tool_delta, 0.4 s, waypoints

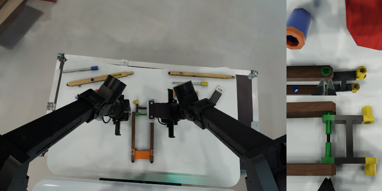R 58 742 91, -55 83 1, 2 0 100, 0. L -52 719 96, 38 92 -2, 3 1 100, 4. Camera 759, 0 98 22, 100 0 0

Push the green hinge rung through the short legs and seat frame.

R500500501500492500500 L513498507499501500496
